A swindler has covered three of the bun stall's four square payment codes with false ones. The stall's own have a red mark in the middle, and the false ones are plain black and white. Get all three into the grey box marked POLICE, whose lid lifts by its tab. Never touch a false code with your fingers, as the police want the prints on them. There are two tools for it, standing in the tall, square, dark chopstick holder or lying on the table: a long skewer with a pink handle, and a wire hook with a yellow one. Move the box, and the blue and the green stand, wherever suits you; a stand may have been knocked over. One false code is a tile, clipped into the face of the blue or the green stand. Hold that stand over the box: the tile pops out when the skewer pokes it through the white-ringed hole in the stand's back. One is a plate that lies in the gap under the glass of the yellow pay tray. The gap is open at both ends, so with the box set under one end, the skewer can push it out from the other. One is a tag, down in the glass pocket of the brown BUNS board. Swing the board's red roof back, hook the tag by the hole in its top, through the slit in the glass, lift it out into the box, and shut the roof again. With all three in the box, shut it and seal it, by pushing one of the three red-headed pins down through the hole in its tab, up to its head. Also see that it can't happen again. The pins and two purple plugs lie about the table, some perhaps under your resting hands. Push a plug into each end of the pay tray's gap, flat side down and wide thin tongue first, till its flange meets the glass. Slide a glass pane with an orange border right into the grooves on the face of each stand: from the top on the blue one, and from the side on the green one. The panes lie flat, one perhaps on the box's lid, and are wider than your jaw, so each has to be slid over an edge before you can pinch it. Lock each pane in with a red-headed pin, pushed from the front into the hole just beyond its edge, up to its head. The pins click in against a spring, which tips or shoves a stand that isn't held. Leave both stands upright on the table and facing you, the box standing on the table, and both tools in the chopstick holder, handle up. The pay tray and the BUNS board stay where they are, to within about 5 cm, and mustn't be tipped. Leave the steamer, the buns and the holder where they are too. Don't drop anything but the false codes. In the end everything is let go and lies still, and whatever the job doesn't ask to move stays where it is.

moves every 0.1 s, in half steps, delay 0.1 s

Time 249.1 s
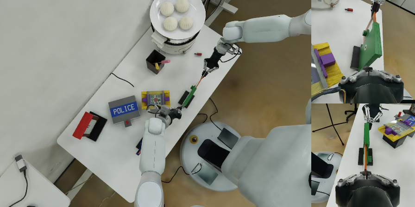C581 R567769328463572441416500554005e653651344 L539775289556570545581465452000e493661190

R491498487500500500497
R489500487
R489500487
R491498487
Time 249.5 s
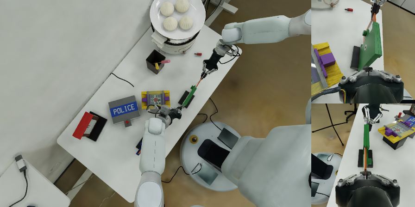C581 R565769326463572441416500554005e652651344 L539775289556570545581465452000e493661190

R491498487
R491498485
R489500485
R489500485
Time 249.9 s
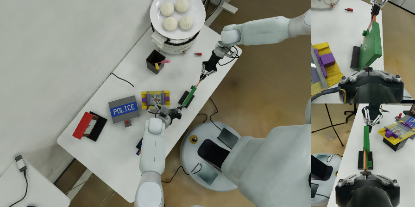C581 R564769324462572442416500554005e652651344 L539775289556570545581465452000e493661190

R491500487
R493500487502500498497
R491500485
R500500500
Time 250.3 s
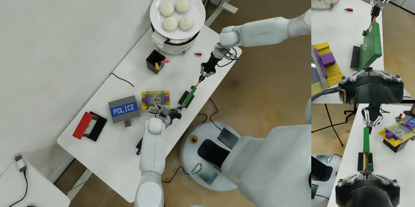C581 R562769322463572442416500555005e651651344 L539775289556570545581465452000e493661190

R500500500
hold
hold
hold
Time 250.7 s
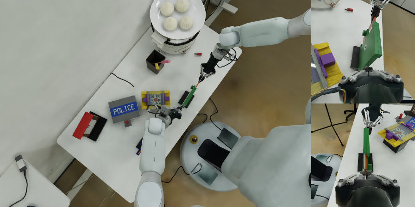C581 R562769321463573442416500554005e651651344 L539775289556570545581465452000e493661190

R496500496
R495498491
R493498487
R491498485
R491498487
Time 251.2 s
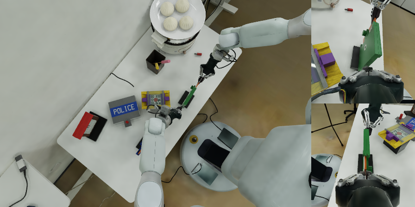C581 R561769319463573442416501555005e651650344 L539775289556570545581465452000e493661190

R495498491
R495498491
R491498489
R489498485
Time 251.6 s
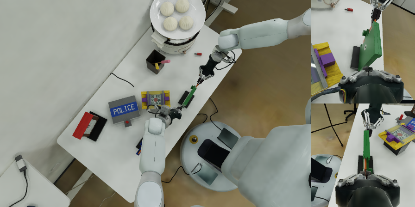C581 R560769318463573442416501555005e650650344 L539775289556570545581465452000e493661190

R489498485
R493498489
R493498489
R493498489
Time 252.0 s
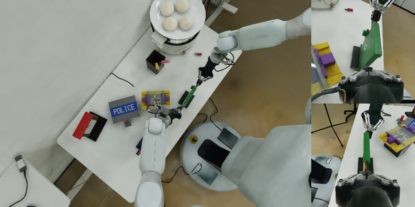C581 R558769315463573442416501554005e649650344 L539775289556570545581465452000e493661190

R491498485
R489498485
R493498489
R493498489
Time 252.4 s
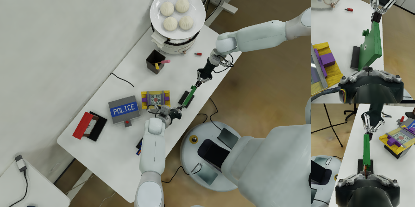C581 R557769313463573442416500554005e648650344 L539775289556570545581465452000e493661190

R491498489
R489498485
R489498485
R491498487
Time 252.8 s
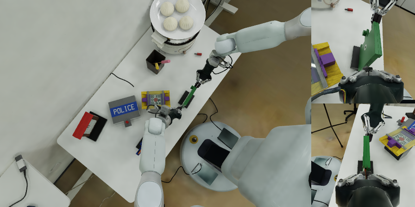C581 R556769312463573443416501555005e647650344 L539775289556570545581465452000e493661190

R500500500
hold
hold
hold
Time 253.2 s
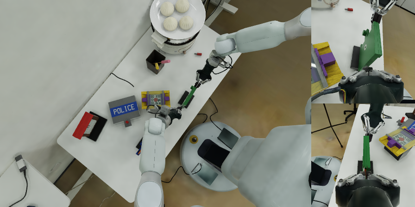C581 R556769312463573443416500554005e647650344 L539775289556570545581465453000e493661190

hold
hold
hold
R498500498500500498514
R498500498500500498513
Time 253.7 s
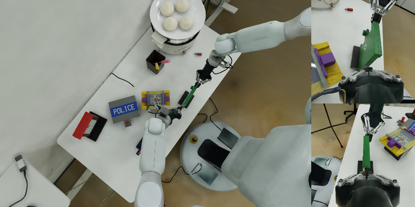C581 R556769312463573442416501554005e647650344 L539775289556570545581465452000e493661190

R500500500502500500510
hold
hold
hold
